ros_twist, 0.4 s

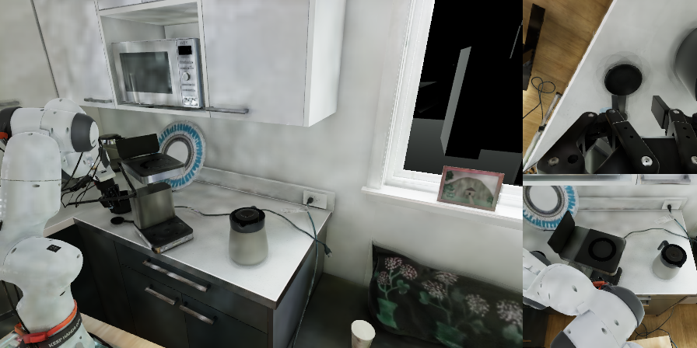R 506 345 82, 11 -8 -99, 91 41 7, 44. Camera -283 -719 693, 86 36 -37, 38 -93 -1

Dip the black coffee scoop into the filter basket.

twist: {linear: {x: 0.010, y: -0.028, z: -0.009}, angular: {x: -0.08, y: 0.04, z: 0.00}}
gripper: {position: 0.045}
